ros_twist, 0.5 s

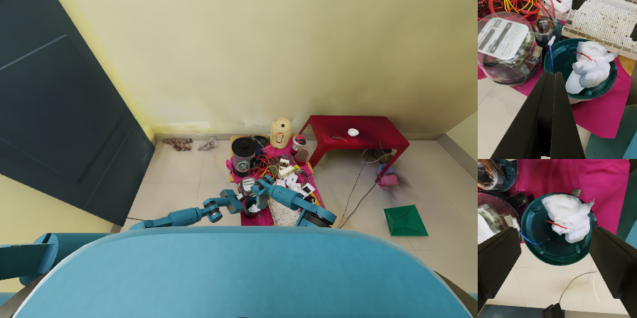R 459 -119 200, 7 6 -100, -100 1 -7, 57. L 463 -19 201, 36 -57 -74, -85 -52 -1, 0. Base. Camera 64 2 1170, 60 0 -80, 0 -100 0

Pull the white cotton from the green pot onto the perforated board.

right_twist: {linear: {x: 0.001, y: 0.015, z: -0.022}, angular: {x: -0.03, y: 0.05, z: -0.36}}
right_gripper: {position: 0.056}
left_twist: {linear: {x: 0.003, y: -0.003, z: -0.009}, angular: {x: 0.00, y: 0.00, z: 0.01}}
left_gripper: {position: 0.000}
cmd_vel: {linear: {x: 0.000, y: 0.000}, angular: {z: 0.000}}
